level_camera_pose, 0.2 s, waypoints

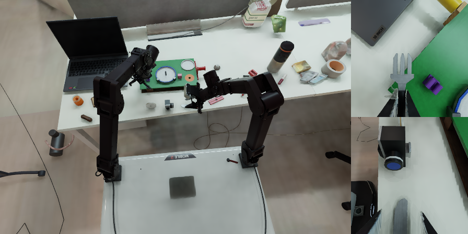R 48 852 525, -75 66 1, 2 0 100, 44. L -194 807 641, -30 91 28, 70 1 72, 9. Camera 886, -1 89 46, 100 2 0
R512713381425566501502500600044 L452702410470591528570501572009

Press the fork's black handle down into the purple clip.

R512714381425566500501501600044 L453700414473591533577499564000
